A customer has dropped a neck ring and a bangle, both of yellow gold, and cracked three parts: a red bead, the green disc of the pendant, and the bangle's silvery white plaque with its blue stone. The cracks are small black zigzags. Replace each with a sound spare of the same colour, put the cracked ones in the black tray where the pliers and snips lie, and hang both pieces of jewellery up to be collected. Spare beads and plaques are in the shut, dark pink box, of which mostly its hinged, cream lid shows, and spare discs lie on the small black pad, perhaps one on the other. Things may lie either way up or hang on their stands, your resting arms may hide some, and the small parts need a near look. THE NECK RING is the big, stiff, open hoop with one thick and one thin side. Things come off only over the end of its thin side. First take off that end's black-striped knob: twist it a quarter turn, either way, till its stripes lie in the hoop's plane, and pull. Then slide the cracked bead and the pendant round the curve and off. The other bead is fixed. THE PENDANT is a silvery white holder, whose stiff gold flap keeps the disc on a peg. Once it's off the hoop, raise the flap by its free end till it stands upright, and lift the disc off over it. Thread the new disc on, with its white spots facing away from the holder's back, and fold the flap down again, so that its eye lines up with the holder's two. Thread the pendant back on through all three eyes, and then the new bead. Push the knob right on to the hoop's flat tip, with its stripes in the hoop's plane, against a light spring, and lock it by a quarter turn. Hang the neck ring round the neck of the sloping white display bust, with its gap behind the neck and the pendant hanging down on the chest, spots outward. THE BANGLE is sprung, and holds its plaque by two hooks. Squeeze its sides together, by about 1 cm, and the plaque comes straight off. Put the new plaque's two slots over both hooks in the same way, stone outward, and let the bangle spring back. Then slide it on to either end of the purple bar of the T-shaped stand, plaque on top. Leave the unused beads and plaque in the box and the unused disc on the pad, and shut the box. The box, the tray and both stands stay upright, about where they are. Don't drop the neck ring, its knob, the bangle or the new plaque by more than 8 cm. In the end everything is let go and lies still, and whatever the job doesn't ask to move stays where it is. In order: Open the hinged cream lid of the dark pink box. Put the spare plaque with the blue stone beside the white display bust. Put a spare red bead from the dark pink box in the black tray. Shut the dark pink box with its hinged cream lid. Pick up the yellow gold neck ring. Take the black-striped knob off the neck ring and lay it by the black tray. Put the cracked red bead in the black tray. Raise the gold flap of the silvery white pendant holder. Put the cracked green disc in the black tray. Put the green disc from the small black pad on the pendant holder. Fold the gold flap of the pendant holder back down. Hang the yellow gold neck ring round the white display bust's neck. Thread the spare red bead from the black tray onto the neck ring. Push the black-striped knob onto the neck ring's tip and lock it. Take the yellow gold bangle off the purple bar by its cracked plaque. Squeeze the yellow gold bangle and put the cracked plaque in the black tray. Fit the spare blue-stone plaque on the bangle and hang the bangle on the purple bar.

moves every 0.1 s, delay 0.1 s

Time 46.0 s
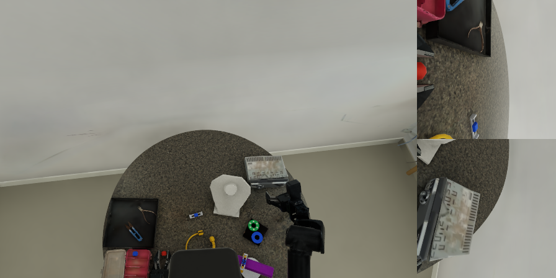C561 R577804361476559577596501529106e572771238 L454841300500528596600500501033e414764214

R491499486495507507493 L500476492
R491499485495508507490e498500493 L498479490500501503500
R491501478491511509492e494500493 L495475487499502507500
R491500476490511508486 L490475482498504511500
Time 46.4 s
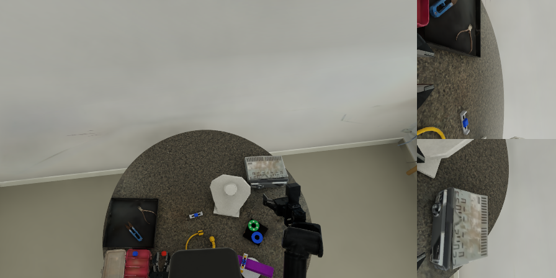C561 R573805354479564574598514516095e567772236 L454831297499528596600503500033e407758210

R489499479491512509490 L487479478497505515500
R488498482492512508486 L484485478496506516500
R488497483492511507490e491501502 L484487479496506515500
R490497483490511504487 L481490481497507516506e477474495
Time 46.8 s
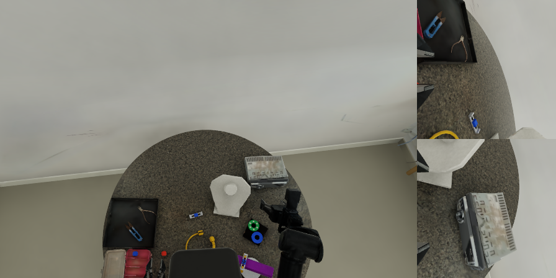C561 R568805345482572568596527497080e560773236 L448824289500532595597524492033e395748207

R494497483489511502491 L480492481496507517506e479474496
R493496485489511501490 L476496481496507518510
R493499484487511501493 L477496482497508517507
R490500482485512500490 L476498482496508517510
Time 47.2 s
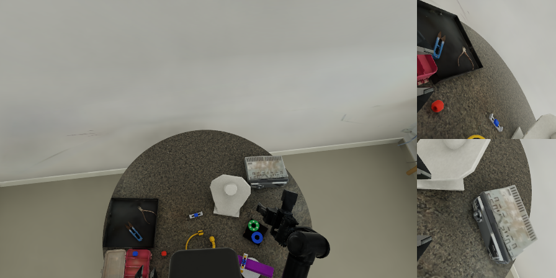C561 R563804338489580559594528480067e560773238 L440821281501536593587546481042e386738207

R488499480482513499493 L477498483496508517507
R485498479480514498491 L478498484497508516510
R482498478478514498494 L478499484497507515507
R482501476477511496492e648448513 L479499485497507515509
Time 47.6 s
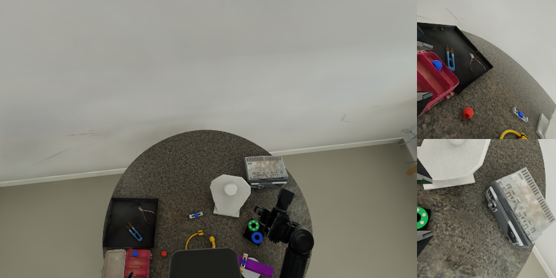C561 R560802335497589546589523461056e565771241 L430821275502541591571564470052e379730211

R485508466473510493494e662418544 L480499485497507514507
R485513458469511490492e642397576 L481499486497507514509
R492517452467513487494e609388598 L482499487497506513506
R506521448466516484492e575389603 L481498486497507514508
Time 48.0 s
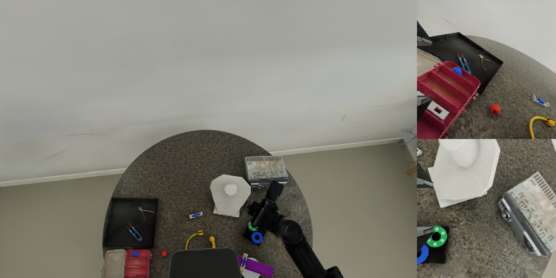C561 R546797334496594533586520453047e597759251 L422821269501545589553575461062e375724215

R520522449466520482494e546398596 L478499484496508516506
R527522453469521481491e524414582 L477501484496508517510
R529519459472521481494e508430570 L479503485496508517507
R522517467479517483492e498452553 L481507488496508515506
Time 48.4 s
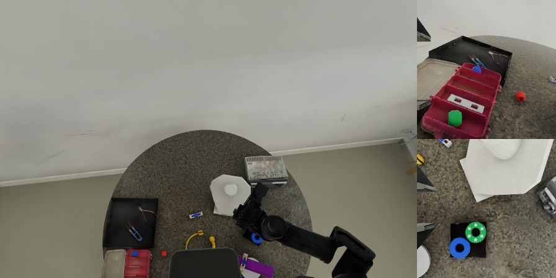C561 R538801322502600506583501444038e609740274 L413821264499549587530583453071e372719218

R510513476486511488495e490472538 L483509490496508514500
R492513485496501496500 L482514494497509514500
R478515488501497502500 L482518498497509514500
R475520482502496504500 L489517502498505509500
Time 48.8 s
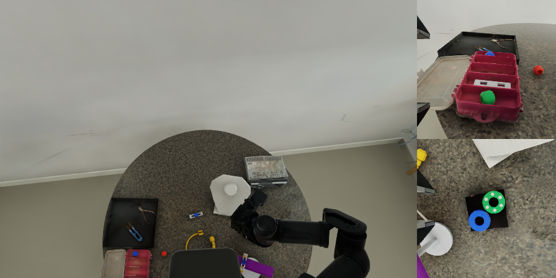C561 R538807313513599490576484437033e607731287 L406825260500553585507584447075e372719219

R473522479502495505500e487508508 L497514504499501503500
R474522478502495505500e487506509 L500513506
R475520482503494504500 L501512506
R474521482503494505500 L501512506
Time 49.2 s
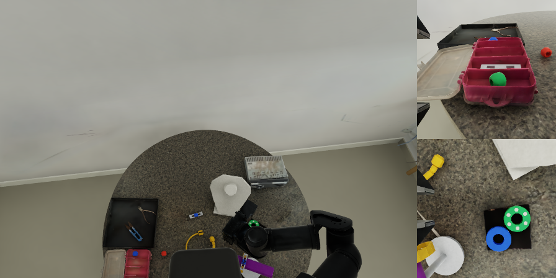C561 R528816307506600495580492441033e602735289 L404831262499555584501584445075e374723217

R475522479502495505500 L501512505
R476523479502496504500 L500510506
R475523479503495504500e482515502 L500507506
R475523479502495504500e482514502 L500506506
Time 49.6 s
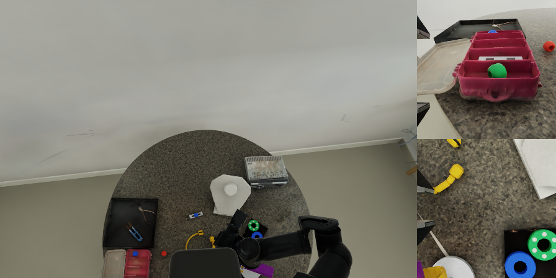C561 R518824300500600500584500446033e596741289 L404836264499555584501584445075e376726215

R476521480502495504500 L500504509
R476521481503495505500 L501502512
R486514486501497503500 L500499512
R496506492 L499498511
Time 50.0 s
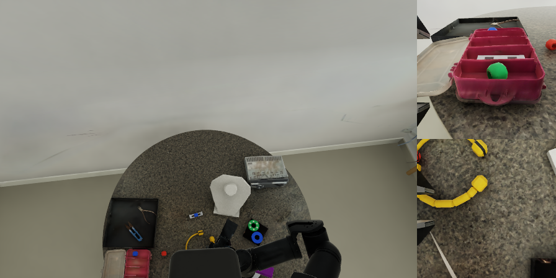C561 R508831294493600504587508452033e590746289 L404837267499555583501583445075e376727216

L497495508501501500500e499497499
L495493505502500500500
L491489502503500501506
L490485502505500501506
